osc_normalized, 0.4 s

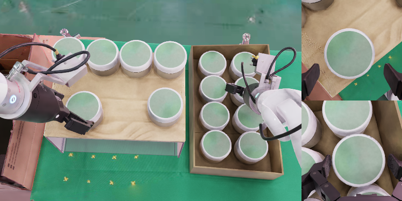R 668 -257 54, 52 -11 -85, -20 -98 0, 96. L 501 211 254, 26 -22 -94, -64 -77 0, 96. Camera 235 28 969, 39 1 -92, 4 -100 0

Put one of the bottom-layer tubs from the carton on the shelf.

[0.001, 0.003, -0.007, 0.000, 0.000, 0.000, -1.00, 0.001, 0.011, -0.003, 0.000, 0.000, 0.000, -1.00]
